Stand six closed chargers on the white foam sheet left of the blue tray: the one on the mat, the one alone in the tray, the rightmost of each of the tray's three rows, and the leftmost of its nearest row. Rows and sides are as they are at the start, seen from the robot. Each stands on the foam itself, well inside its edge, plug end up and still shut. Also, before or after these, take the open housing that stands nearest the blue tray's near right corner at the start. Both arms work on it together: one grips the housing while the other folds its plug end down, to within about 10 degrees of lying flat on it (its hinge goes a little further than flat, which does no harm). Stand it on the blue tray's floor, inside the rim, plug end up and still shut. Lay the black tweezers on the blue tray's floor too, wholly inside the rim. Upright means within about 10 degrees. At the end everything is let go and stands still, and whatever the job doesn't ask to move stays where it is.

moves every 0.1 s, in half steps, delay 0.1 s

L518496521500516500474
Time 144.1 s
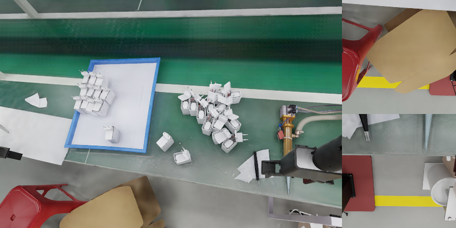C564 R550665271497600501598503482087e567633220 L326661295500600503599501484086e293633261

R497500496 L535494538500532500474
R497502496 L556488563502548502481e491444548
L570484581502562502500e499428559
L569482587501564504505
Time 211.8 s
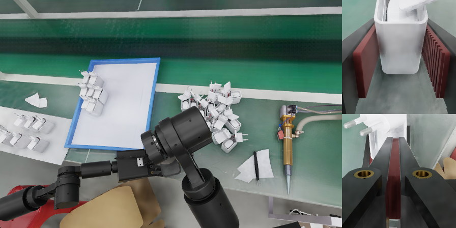C564 R475676288497599515519515403000e517636227 L476689292586547518520500402030e325652239

R496518509
R495514507
R497508505
hold
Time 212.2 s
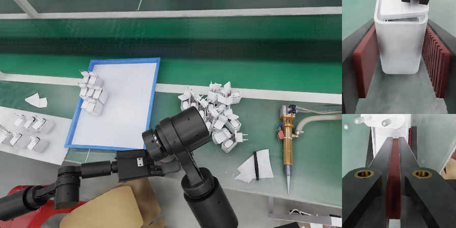C564 R475678290497599515519515403000e517636227 L476689292586547518520500402030e325652239

hold
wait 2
R499480496
R499460494
R495432495
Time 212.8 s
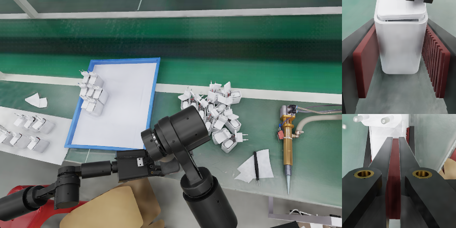C564 R475675289498599514519514403000e516634229 L476689292586547518520500402030e325652240

R495412493 Le493494516
R512420498500490500500 L496472501e489492518
R529434501500482498500 L492444503502498502500
R558460506499468496540 L465434519502496500500
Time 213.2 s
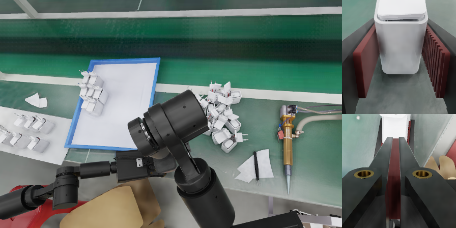C564 R477660287497599513526514404000e518628234 L475684292586548518521500402030e322651241

R579482510499456494540 L436438530502494500500
R594492513499452494540 L403470546500494500500
R600494512499450494522 L387492551500494500500e401482512
R602496514497452494509 L378504557498492500500
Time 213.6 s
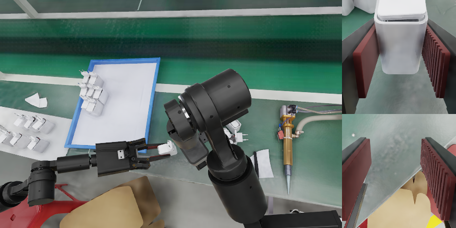C564 R491657289497599512557512418044e530625238 L462675298586547521524500403030e313650243

R602496514497450492500 L380502555500494500500
R602496512499450492500 L378502555500494500500
R602496512499452494500e604466493 L378504555500492502500
R604496511497450494500e602462489 L378504555500492502500
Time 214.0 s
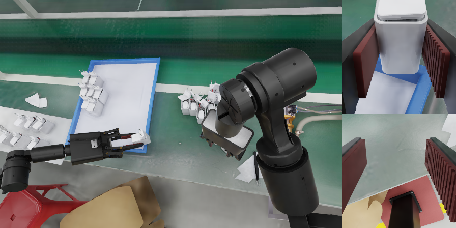C564 R513656292497600509587507451048e551619238 L434676310584547525529500404030e290642244

R604496511497450492500 L380502553500494500500
R596502511499452492500 L387504551498494500500
R587506508499454494500 L398506545498494500500
R566534506497470496500 L432530531e470486483
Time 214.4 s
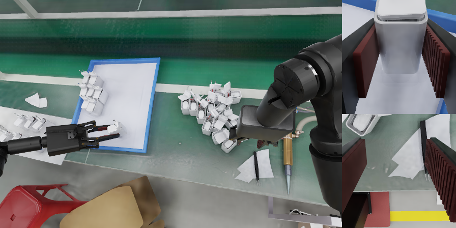C564 R533656294500600507599501489048e567614235 L412676320584547528531501405030e275635243

R548558505499486496500 L461556517e496510480
R524556500500494498500 L485552505
R510544498 L494536501
R502524500 L500518500
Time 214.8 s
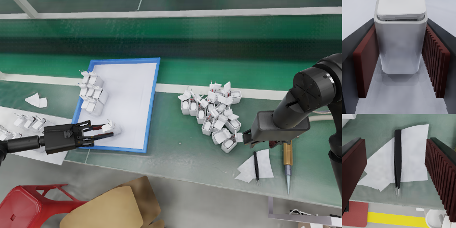C564 R539666295501600507600500495048e573615230 L406686322583548529532500405030e273634240

R502508498 L502506500
R500500498
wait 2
R499510492500500500495 L500502500
R499518484500500500495 L500504500
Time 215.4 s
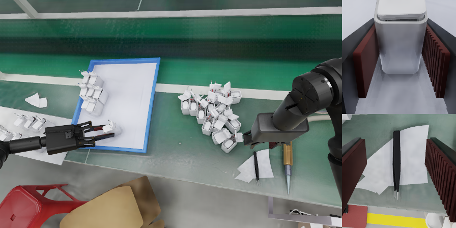C564 R539668294501600507600500495048e574617228 L407686322583547529533500405030e273635240

R499534472498500500495 L500504500500498500523
R500542465500500500493 L498502500500498500523
R499548460500500500495 L500500500500500502518
R498554456500500500493 L500502500500500500505
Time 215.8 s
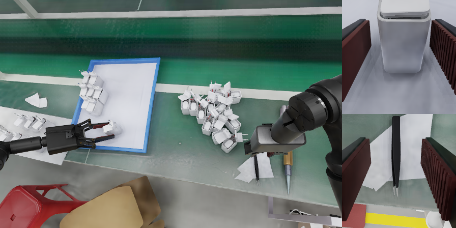C564 R539675289501600506600499495039e575621224 L407686323583547530534500406050e273635239

R498554468498500500493 L478482492
R499552482498500500495 L452462484
R501546492500500500493 L427446481491490516500
R501542496500500500495 L411438480483480528500
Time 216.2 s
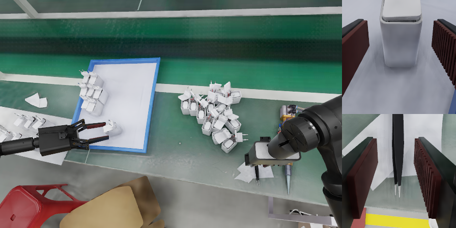C564 R538686284500600506600500495030e577627217 L399681320581551530537495407051e267629240

R500530498500500500495 L403432483480478544500
R500520498 L406432489473474552500
R500512500 L418430495475472551500e531436614
R500512500 L422428496475472551500e560436629
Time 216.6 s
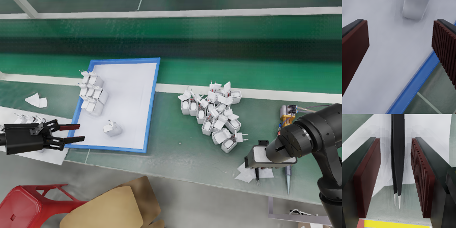C564 R538691284500600507600500495025e577629215 L379668317552580530559492419051e264616250

R500512500 L440440497485478537500
R500512498 L460448503496482525500
R500506498 L478478500501490514500
L498490502
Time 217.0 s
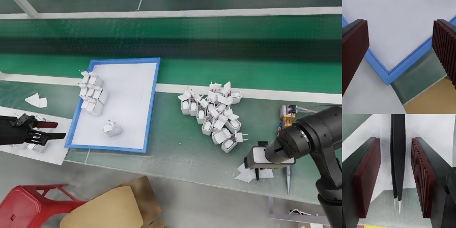C564 R538692284500600507600500495025e577630214 L370659316531591529570499429051e271608265

hold
hold
hold
R500502500
R500504500
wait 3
R500498500
R500496498
R502496498
hold
hold
R500500500500500500495
R500502502498500500495
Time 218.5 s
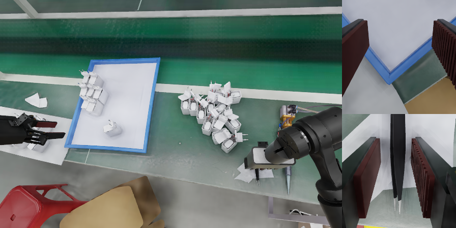C564 R538693283500600506600500495024e576630214 L370659316530591529570500429051e272608266

R500502502498500500493
R500500500500500500493
R500500500500500500493
R500500500500500500493
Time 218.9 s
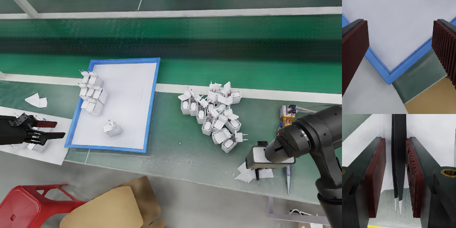C564 R538693284500600506600500495013e576630214 L370659316530591529570500429051e272608266

R500500500500500500495
R500500500500500500495
R500500500500500500495
R500498500500500500495
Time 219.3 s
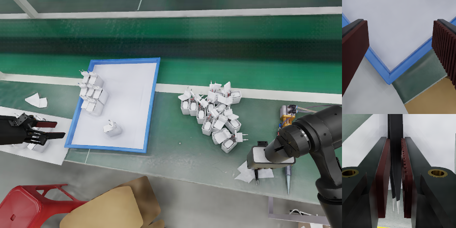C564 R538693284500600506600500495008e576630214 L370659316530591529570500429051e272608266

R500500500500500500495
R500474500500500500507
R500448502
R501438504
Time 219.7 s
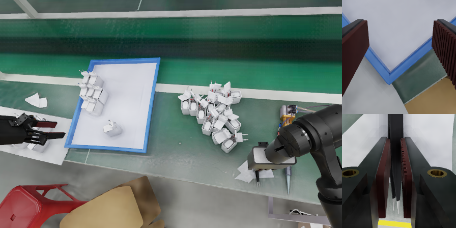C564 R538688283500600505600500495008e576628216 L370659316530591529570500429051e272608266

R500438502
R500464502
R499490504
hold
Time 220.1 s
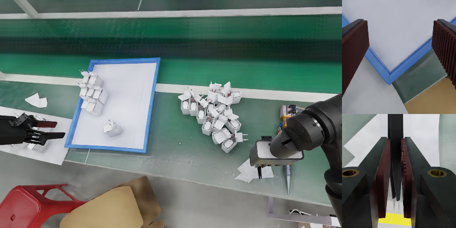C564 R538680283500600506600500495008e577625219 L370659316530591529570500429051e272608266

hold
R498472500502502502500
R496444503503504504500
R481412510501506506500
R470394514501508508500
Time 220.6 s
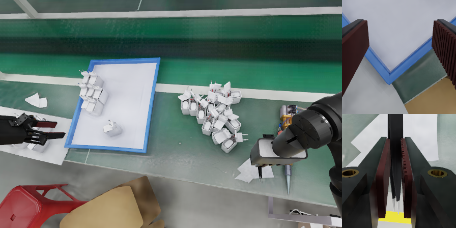C564 R537673283499600506600502493008e576623222 L370659316530591529570500429051e272608266

R432420531504508511500
R398454543504508511500
R378480545502506510500
R375492547502506510500
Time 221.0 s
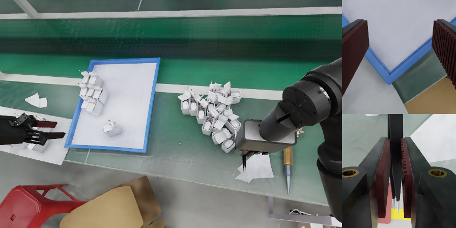C564 R523659289492599508599509486008e566618232 L370659316530591529570500429051e272608266

R371496548504506509500
R370496546504506509500
R372500546502506510500
R371504548502506510500
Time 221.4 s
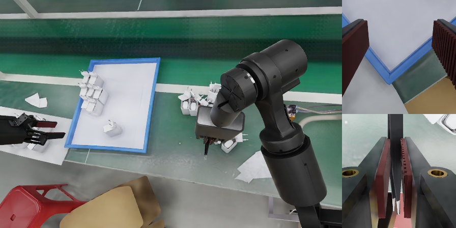C564 R494659301485598511596517480008e546617241 L370659316530591529570500429051e272608266

R372514546502506510500
R374520544502506510500e406498509
R374526544502508510500e405496505
R373528542502508510500
